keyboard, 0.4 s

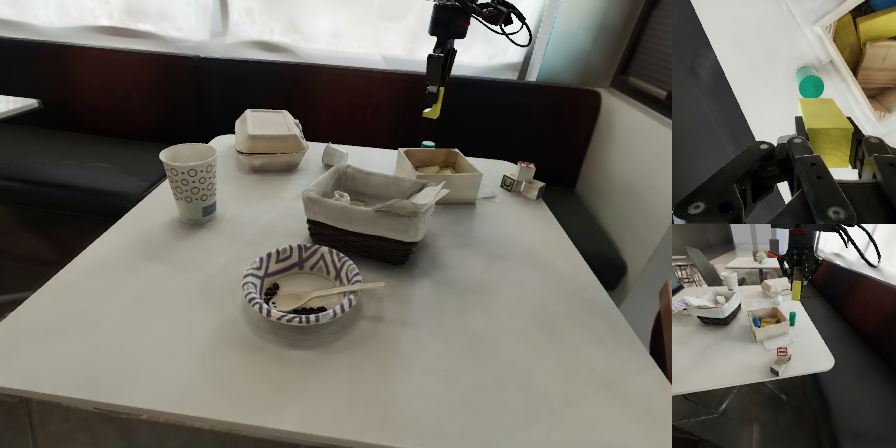R 220 195 851, -2 100 1, -47 0 -88, 30. Camera 358, 3 52 85, 100 -5 0

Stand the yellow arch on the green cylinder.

> a1 f1 x30
